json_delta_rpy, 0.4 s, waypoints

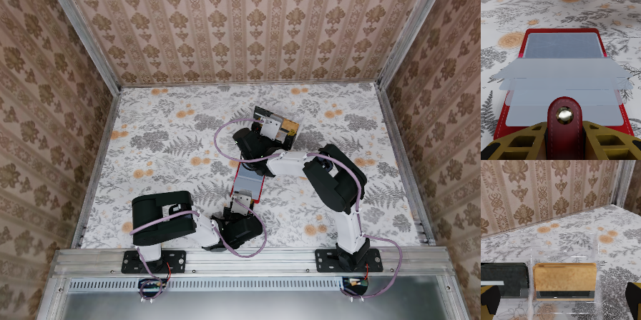R 422 -105 132, 84 -50 -20, -51 -86 1, 94. L 200 18 17, 88 -20 -42, -24 -97 -3, 21. Camera -166 -1 954, 49 3 -87, 0 -100 -3

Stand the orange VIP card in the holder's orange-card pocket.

{"right": {"position": {"x": 0.9, "y": -1.0, "z": -1.5}, "rotation": {"roll": -0.5, "pitch": 0.6, "yaw": -0.4}}, "left": {"position": {"x": -1.8, "y": -1.8, "z": 0.2}, "rotation": {"roll": -0.7, "pitch": 0.1, "yaw": -0.1}, "grip": 0.54}}
